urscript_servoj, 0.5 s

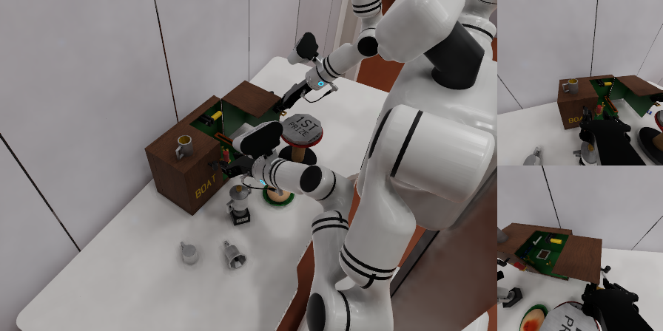R joints 102 89 -44 120 -2 -59 0, 375 -180 139, 61 10 -79, 15 -99 -1, 25. L joints 2 -105 -38 -122 24 54 130, 362 88 163, 79 -28 -54, -33 -94 1, 35. Camera 6 583 849, 34 -56 -76, -85 -53 0
servoj([1.7829, 1.5462, -0.7728, 2.0935, -0.0286, -1.0306, 0.0047]) # right
rq_move(153) # right
servoj([0.0323, -1.8357, -0.6569, -2.1252, 0.4126, 0.9486, 2.2707]) # left
rq_move(113) # left

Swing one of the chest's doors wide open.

servoj([1.5570, 1.2542, -0.9060, 1.7659, -0.8278, -0.7336, 0.1311]) # right
rq_move(156) # right
servoj([-0.1790, -1.9433, -0.8002, -2.1790, 0.2223, 1.3950, 2.3094]) # left
rq_move(145) # left
